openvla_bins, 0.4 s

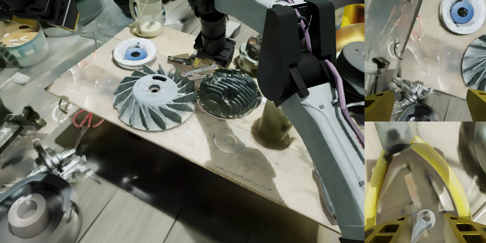R 94 -160 745, 15 40 91, 86 40 -32, 29. L -258 -193 519, 6 20 98, 98 15 -9, 71. Camera 475, 3 -65 -76

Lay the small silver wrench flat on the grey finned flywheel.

127 128 128 129 128 127 48 128 128 128 128 128 128 192
